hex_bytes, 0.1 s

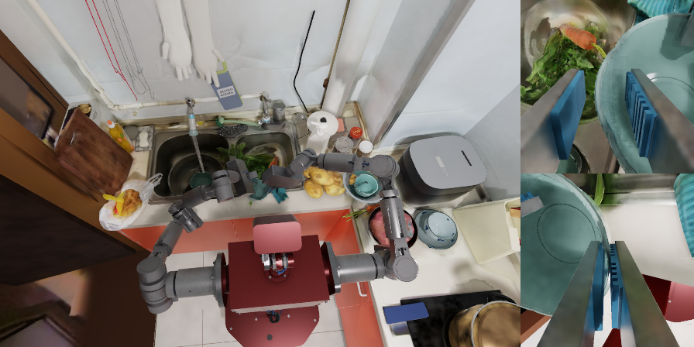R 15 1104 507, -49 87 -5, 87 49 7, 4. L -49 1086 549, 34 86 37, 33 26 -91, 27. Camera 1408, -1 88 47, 100 1 0

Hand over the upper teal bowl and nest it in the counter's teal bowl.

800800800800800800FFF8087FC7F38008008009DE
